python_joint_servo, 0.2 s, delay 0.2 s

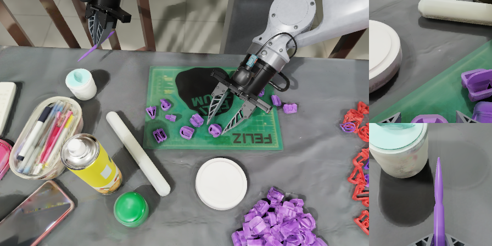R joints -52 13 -20 -138 100 -33 -49, 170 -395 63, 45 -35 -82, -61 -79 0, 6. L joints 22 -74 38 -99 -88 -15 47, 372 -119 27, 63 -53 -57, -64 -77 0, 36. Camera 624 -191 536, -45 0 -89, 0 100 0
right.servo_j([-0.915, 0.231, -0.356, -2.414, 1.754, -0.568, -0.854])
right.gripper.move(0.006)
left.servo_j([0.382, -1.299, 0.660, -1.720, -1.532, -0.265, 0.828])
left.gripper.move(0.036)

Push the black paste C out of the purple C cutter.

right.servo_j([-0.908, 0.309, -0.314, -2.442, 1.754, -0.463, -0.817])
right.gripper.move(0.000)
left.servo_j([0.390, -1.302, 0.664, -1.709, -1.528, -0.270, 0.823])
